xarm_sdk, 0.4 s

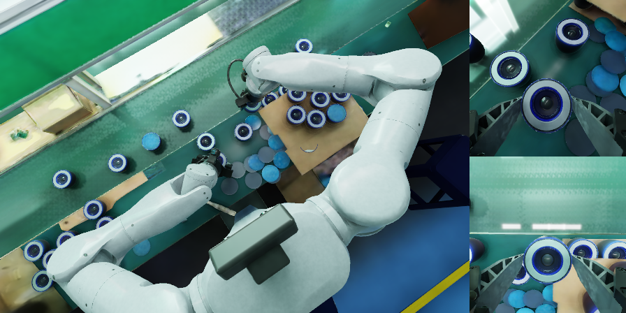R 376 -246 100, 9 0 -100, -1 -100 0, 71. L 265 -21 51, 26 -32 -91, -78 -63 0, 71. Camera 123 -13 908, 14 -9 -99, -55 -84 -1
right.set_servo_cartesian([375.9, -245.5, 99.6, 180.0, -5.0, -0.3])
right.set_gripper_position(730)
left.set_servo_cartesian([265.3, -21.3, 50.8, -179.9, -24.7, -51.2])
left.set_gripper_position(734)

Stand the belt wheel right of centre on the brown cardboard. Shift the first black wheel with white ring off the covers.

right.set_servo_cartesian([336.5, -279.5, 111.5, 180.0, -5.1, -0.5])
right.set_gripper_position(602)
left.set_servo_cartesian([270.7, -5.3, 46.6, -179.7, -24.8, -51.3])
left.set_gripper_position(604)
